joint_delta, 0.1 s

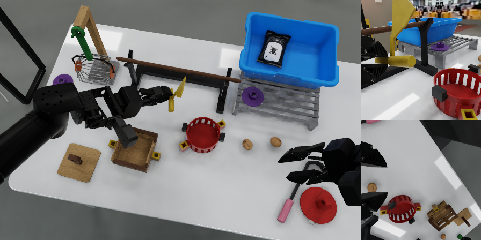R joints -72 -76 95 -104 -4 -30 49, 354 -201 205, -2 61 -79, 67 60 44, 42. L joints -31 45 -49 -73 -48 -30 -3, 540 136 118, 55 -71 -44, -26 35 -90, 10. Camera 142 22 896, 39 7 -92, 18 -98 0

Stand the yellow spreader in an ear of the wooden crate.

R511484502446442587469499 L547499520487556512534490
